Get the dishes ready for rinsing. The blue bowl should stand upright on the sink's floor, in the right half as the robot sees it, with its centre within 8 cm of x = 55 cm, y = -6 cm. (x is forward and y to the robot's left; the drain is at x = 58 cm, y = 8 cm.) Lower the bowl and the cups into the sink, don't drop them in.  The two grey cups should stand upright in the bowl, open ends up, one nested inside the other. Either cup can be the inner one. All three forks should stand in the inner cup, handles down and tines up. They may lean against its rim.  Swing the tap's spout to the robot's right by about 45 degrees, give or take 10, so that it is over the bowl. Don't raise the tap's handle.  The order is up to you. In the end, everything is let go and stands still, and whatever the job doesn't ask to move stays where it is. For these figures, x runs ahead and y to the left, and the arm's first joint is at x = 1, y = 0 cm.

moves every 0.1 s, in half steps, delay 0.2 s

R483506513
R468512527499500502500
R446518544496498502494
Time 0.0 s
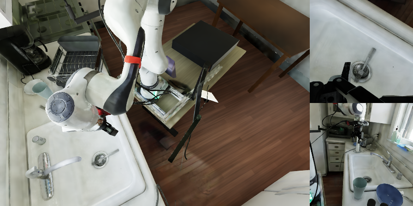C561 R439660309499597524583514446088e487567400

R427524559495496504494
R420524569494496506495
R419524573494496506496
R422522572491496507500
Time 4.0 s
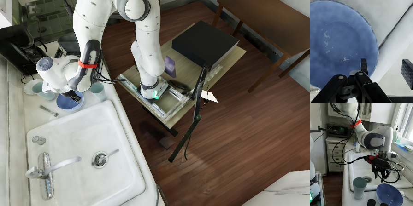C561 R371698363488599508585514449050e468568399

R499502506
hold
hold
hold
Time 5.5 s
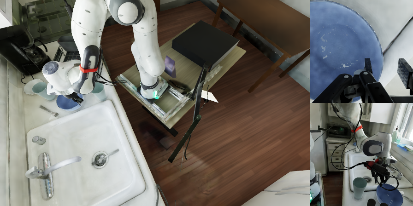C561 R370708365487599507585515450036e462570396

R489522498
R491520499
R491520499
R491520499
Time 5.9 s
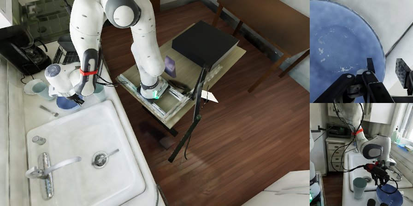C561 R370712365487599507585515450035e459571394

R490522501
R491518499
R491512499
R492506498
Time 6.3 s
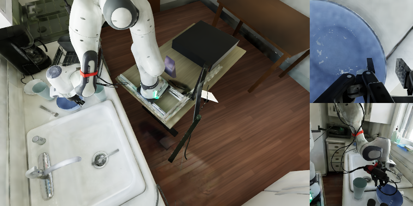C561 R370714365487599507585515450035e458572393

R490502497
R490502497
R490502497
R492502498
R496502500
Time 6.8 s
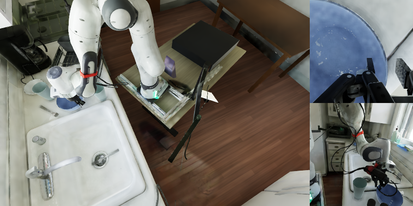C561 R369715365487599507585515450035e457572392

hold
hold
hold
hold
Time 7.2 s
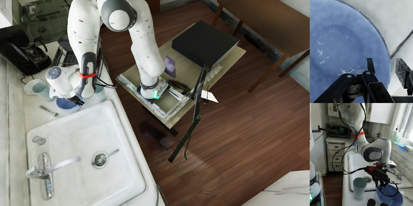C561 R368715365487599507585515450035e456572392

hold
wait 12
R501498498500500500465
R501498498500500500465
R501498498500500500467
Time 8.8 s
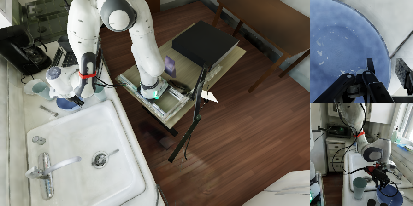C561 R368715365487599507585515450033e456572392

R501498498500500500477
R501498498500500500486
R501498498500500500495
hold
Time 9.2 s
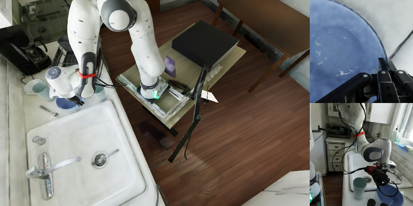C561 R368715365487599507585515450005e456572392

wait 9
R503480490
R507460481
R520436447
R529420417502502501496
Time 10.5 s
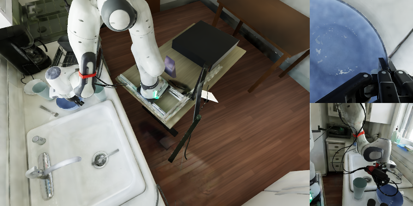C561 R369714364488599507585515450004e458572392

R534434399
R534456399
R532480407
R519496441
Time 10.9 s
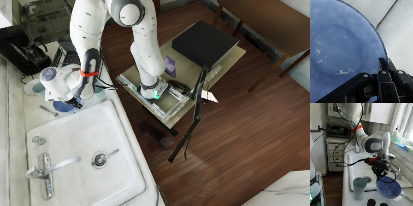C561 R374704350487599507586514450004e463570393

R513502443505504503496
R512504437505504503496
R514504425505502503496
R509506438506502501496
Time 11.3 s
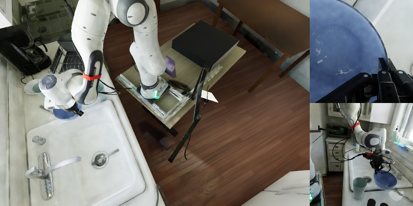C561 R379702341487599506585514450004e465570392

R508508432506502501496
R507510430506502501496
R509510419505502503496
R504510435505502503496
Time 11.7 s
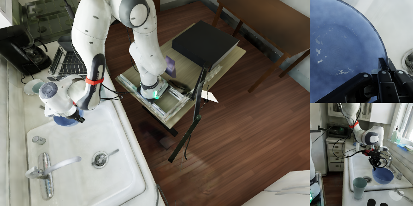C561 R384702329488599507585514450004e465570389

R506514431505502503496
R508520428507502504496
R511522418507502504496
R504522435508502502496
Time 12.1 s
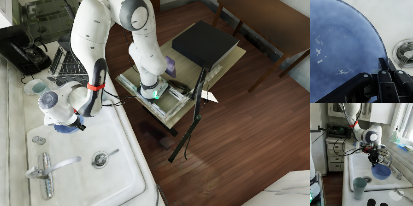C561 R387702319487599507585514450004e464571385

R500544444506502501496
R493568454505502503496
R493586454505504503496
R489604463504502505496
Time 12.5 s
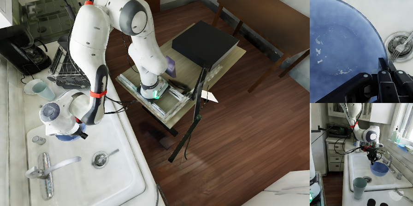C561 R391704310488599508586515450004e461574380

R485614470
R481620482
R478594487
R475592492
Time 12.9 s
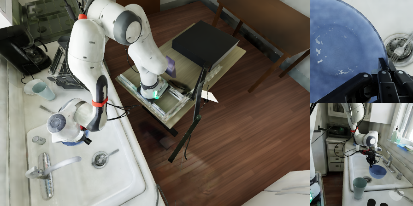C561 R393718306488599510585516450004e456578373

R474594494
R474602496500502507496
R477586496
R480586495
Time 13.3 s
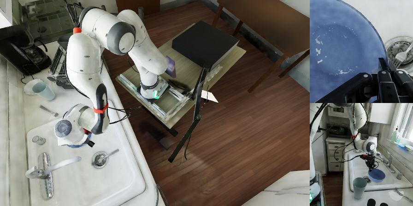C561 R392729307488599510585516450004e451583367

R481578493
R481574493
R481570493
R482562494
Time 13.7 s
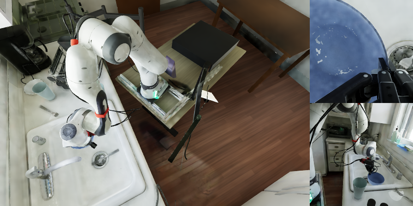C561 R392739307488599511585516449004e447588362

R482554494
R484542495
R483538497
R483536497
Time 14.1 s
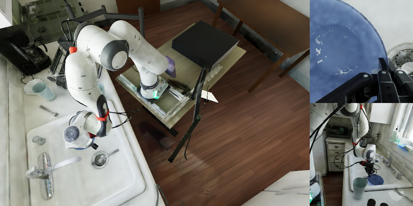C561 R391744307488599511585516449004e445592359

R485536498
R485538498
R488538497
R488534497
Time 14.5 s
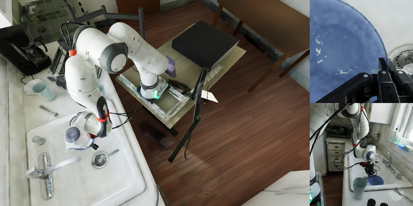C561 R391747307487599511585517449004e444594358

R488528497
R488522497
R488520497
R487518499
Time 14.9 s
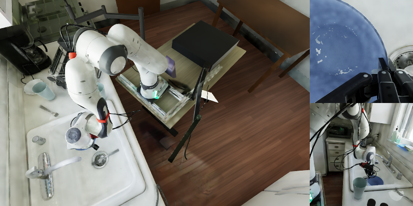C561 R391749307487599511585517449004e443595357

R489518498
R493514500
R497508498
hold
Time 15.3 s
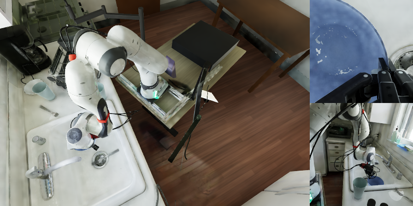C561 R389751307485598511584518449004e443596356

hold
R500496500
R501496503
R501496503
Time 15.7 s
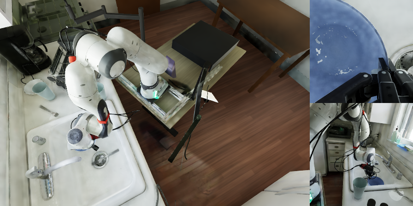C561 R389752306485598511584518450004e443597355

R502496504
R502496504
R502496504
R502496504
R502496504
R502496504
R502496504
R502496504
R502496504
R502498504
R502498504
R502500504
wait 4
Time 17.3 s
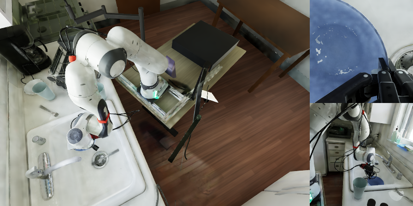C561 R389751306485598511584518449004e443597355

hold
R500514500
R500528500
R500540500
R499548497
R497552493
R493548489
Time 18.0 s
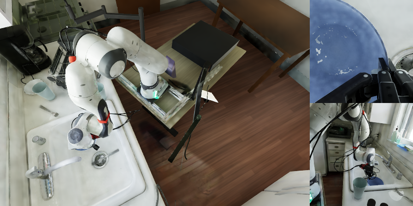C561 R390753308486598511584518450004e442598355

R489540484
R488536481
R487536478
R487538478
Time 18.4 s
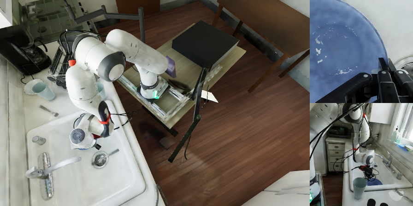C561 R391757309487598512585518450004e441600353

R489538479
R489534479
R488528481
R488522481
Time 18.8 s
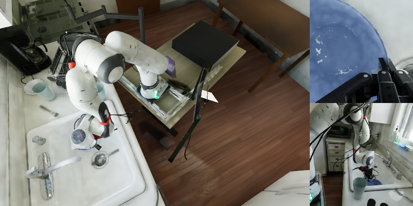C561 R391760309487598512585517450004e440602353

R488520481
R489518479
R491518480
R491518483
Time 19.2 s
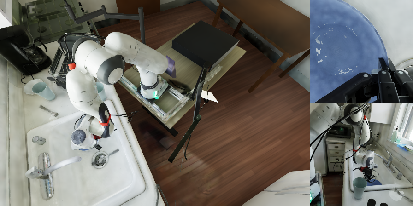C561 R390760309486598512585518450004e440603352

R494514490
R496510495
R497502498
hold
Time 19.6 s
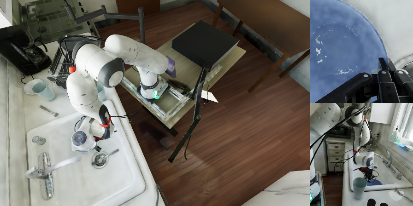C561 R390763306485598511584518450004e440605350

hold
R502498504
R502498504
R502498504
R502498504
R502498504
R502498504
R502498504
R502498504
R502498504
R502498504
R502498504
R502498504
R502498504
R502498504501500498526
R502498504501500498526
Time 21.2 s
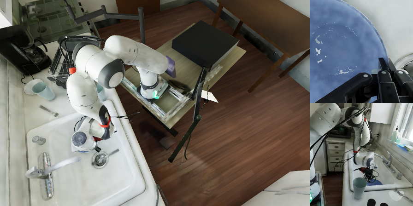C561 R389763306485598511584518449004e440605350

R503498502501500498525
R503496499500498500516
R503496495500498500507
R503496495
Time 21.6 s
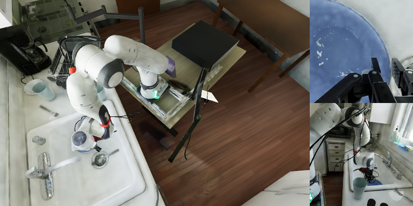C561 R389763307485598511584518449031e440605350

R503498495
R503498495
hold
hold
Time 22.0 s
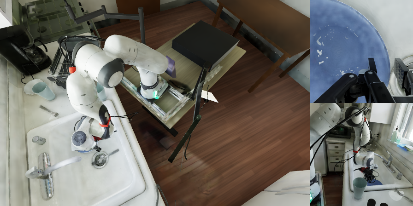C561 R389762307485598511584518449031e440605350

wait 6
R503480499
R505458499
R510416506500504500500
R514380515501510498500
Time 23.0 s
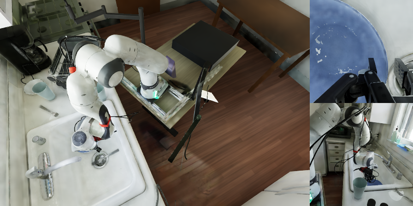C561 R389761306485598510585518450031e441603352

R519354530499516497500
R521342543498520496500
R523340551498522496500
R525342557496524495500
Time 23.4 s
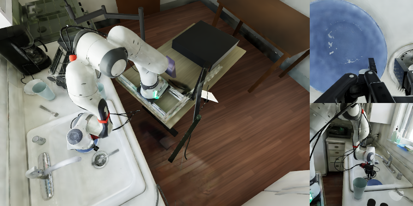C561 R390744307484598512582519446031e446592359

R525346559496522495500
R526348558496522495500
R527352565496522495504
R526356569495522497500
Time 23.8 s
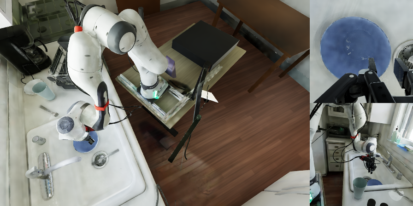C561 R391721315486598513576519438031e456579373

R526364581493524496505
R528372589493524496500
R528398594492524498500
R526418593492522498500
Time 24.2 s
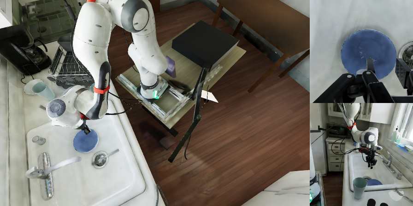C561 R394701325489598514569518430036e467570388

R526436590492522498500
R519460562494516499500
R516468563494514499500
R516474568494514499500
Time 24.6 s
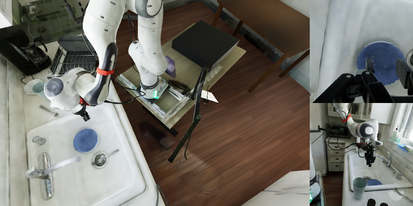C561 R397691339490598514562517423036e478567401

R515472581494516499500
R510476562494514499500
R511478567494512499500
R513484573493514500500
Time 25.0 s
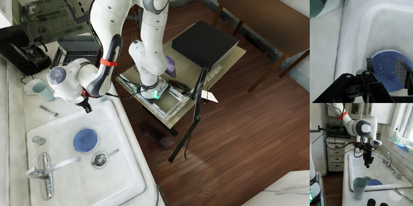C561 R400688349492599514557516420036e485567408

R514488583493514500500
R508488568495512501500
R507492562495510501500
R504496556496508502500
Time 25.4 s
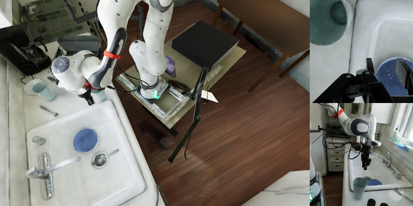C561 R402687360494599513552514416036e492568414

R502500555496508502500
R500500551498508503500
R497498545498506503500
R493496535498506503500
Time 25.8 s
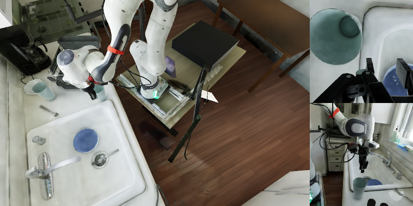C561 R405688367495599513549514414036e497569418

R490494524498504503500
R489494522
R488494521
R488496523498504503500
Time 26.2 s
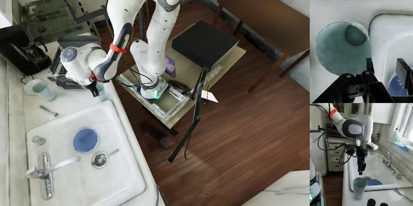C561 R406689371495599513547514413036e499570420

R488496523498504503500
R488496521495504504500
R486494515495502504500
R485492510
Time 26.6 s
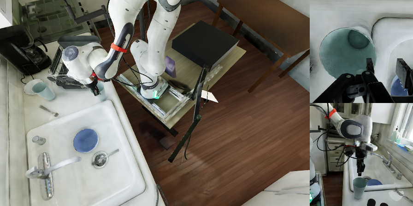C561 R407690373496599513546514413036e501570421

R483490506
R481490505
R479490504
R482492503
